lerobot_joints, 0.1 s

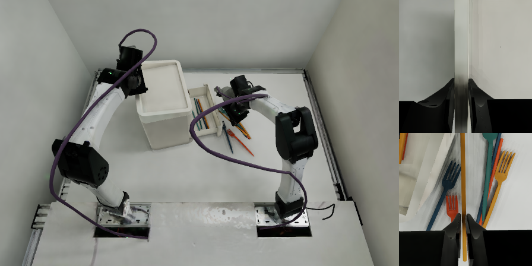R joints 21 114 84 -40 -8 -18, 393 -141 64, 26 24 -93, 65 -76 -1, 4. L joints -14 94 96 -50 -20 -20, 415 254 262, 69 18 -70, 25 -97 0, 15. Camera -175 12 950, 50 0 -87, 1 -100 0
{"right_j1.pos": 21.2, "right_j2.pos": 113.6, "right_j3.pos": 84.4, "right_j4.pos": -39.9, "right_j5.pos": -8.0, "right_j6.pos": -18.0, "right_grip.pos": 4, "left_j1.pos": -14.0, "left_j2.pos": 93.7, "left_j3.pos": 96.0, "left_j4.pos": -50.3, "left_j5.pos": -20.4, "left_j6.pos": -20.2, "left_grip.pos": 17}

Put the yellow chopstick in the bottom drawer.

{"right_j1.pos": 20.8, "right_j2.pos": 112.2, "right_j3.pos": 86.1, "right_j4.pos": -40.3, "right_j5.pos": -8.2, "right_j6.pos": -17.8, "right_grip.pos": 0, "left_j1.pos": -13.8, "left_j2.pos": 94.9, "left_j3.pos": 96.7, "left_j4.pos": -51.2, "left_j5.pos": -20.0, "left_j6.pos": -20.6, "left_grip.pos": 0}
